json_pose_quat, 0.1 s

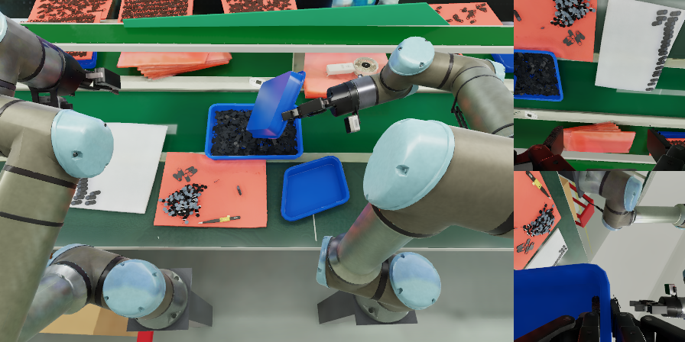R 386 -47 311, -21 96 -16, -52 2 85, 13. L 367 371 436, 49 0 -87, -2 100 -2, 87. Camera -109 39 943, 47 -1 -88, -3 -100 0
{"right": {"position": [0.386, -0.047, 0.311], "rotation": [0.100, -0.276, 0.708, 0.642], "gripper": 0.013}, "left": {"position": [0.367, 0.371, 0.436], "rotation": [0.254, -0.014, 0.967, -0.005], "gripper": 0.087}}

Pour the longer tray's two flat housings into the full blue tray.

{"right": {"position": [0.380, -0.056, 0.301], "rotation": [0.128, -0.265, 0.685, 0.666], "gripper": 0.000}}
